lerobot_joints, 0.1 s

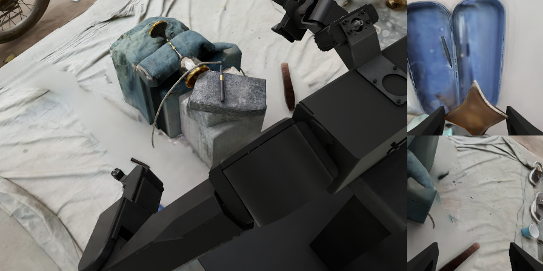R joints -9 20 3 -120 -8 20 76, 428 -243 406, 77 -2 -63, 34 -83 44, 66. L joints 19 -45 -61 85 83 47 -42, 302 313 91, 3 -3 -100, 32 -95 4, 55. Camera -128 414 1155, 42 -30 -86, -58 -82 0
{"right_j1.pos": -8.9, "right_j2.pos": 20.1, "right_j3.pos": 2.7, "right_j4.pos": -120.3, "right_j5.pos": -7.6, "right_j6.pos": 20.1, "right_j7.pos": 76.1, "right_grip.pos": 66, "left_j1.pos": 18.8, "left_j2.pos": -44.5, "left_j3.pos": -60.5, "left_j4.pos": 85.4, "left_j5.pos": 82.8, "left_j6.pos": 47.0, "left_j7.pos": -42.2, "left_grip.pos": 55}

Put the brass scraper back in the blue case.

{"right_j1.pos": -6.9, "right_j2.pos": 16.9, "right_j3.pos": -0.5, "right_j4.pos": -113.9, "right_j5.pos": -7.4, "right_j6.pos": 14.3, "right_j7.pos": 78.8, "right_grip.pos": 66, "left_j1.pos": 17.7, "left_j2.pos": -41.8, "left_j3.pos": -61.6, "left_j4.pos": 79.2, "left_j5.pos": 82.3, "left_j6.pos": 44.0, "left_j7.pos": -39.8, "left_grip.pos": 49}
